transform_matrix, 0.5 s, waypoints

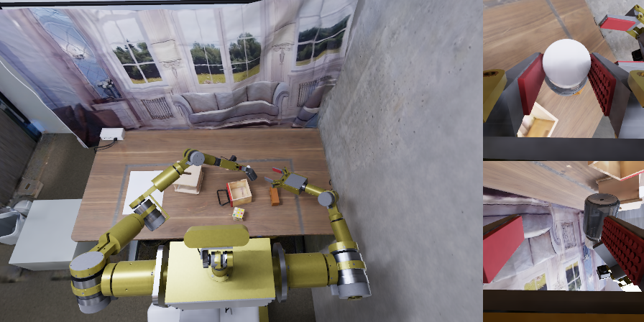R 551 -243 203, 58 74 -35, -77 64 7, 68. L 573 -122 217, 9 -79 -61, -55 -55 62, 39. Camera -148 -44 1482, 52 -3 -85, -5 -100 1
right matrix: -0.273 -0.768 0.579 0.551 -0.227 0.636 0.737 -0.243 -0.935 0.070 -0.348 0.203; gripper: 0.068
left matrix: 0.827 -0.555 0.093 0.573 -0.282 -0.551 -0.785 -0.122 0.487 0.623 -0.612 0.217; gripper: 0.039

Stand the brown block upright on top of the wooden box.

right matrix: -0.668 -0.456 0.588 0.542 -0.245 0.881 0.404 -0.296 -0.702 0.126 -0.701 0.155; gripper: 0.069
left matrix: 0.206 -0.974 0.091 0.524 -0.780 -0.220 -0.586 -0.083 0.591 0.050 -0.805 0.176; gripper: 0.024
